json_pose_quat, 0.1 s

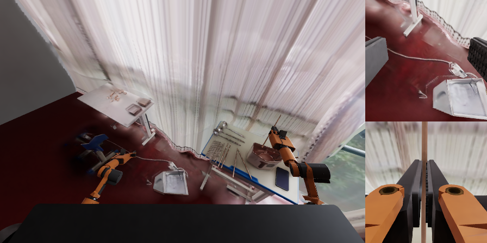R 558 -542 323, 90 -36 -26, -38 -93 -2, 3. L 553 401 71, 75 2 -67, 2 -100 0, 72. Base. Camera 56 1 883, 71 1 -70, 0 -100 -1
{"right": {"position": [0.558, -0.542, 0.323], "rotation": [0.108, 0.779, -0.159, 0.597], "gripper": 0.003}, "left": {"position": [0.553, 0.401, 0.071], "rotation": [0.004, -0.913, -0.010, -0.408], "gripper": 0.072}, "base": [0.000, 0.000, 0.000]}

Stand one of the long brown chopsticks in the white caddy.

{"right": {"position": [0.557, -0.547, 0.322], "rotation": [0.108, 0.778, -0.154, 0.600], "gripper": 0.000}, "left": {"rotation": [0.005, -0.913, -0.009, -0.408]}, "base": [0.000, 0.000, -0.001]}
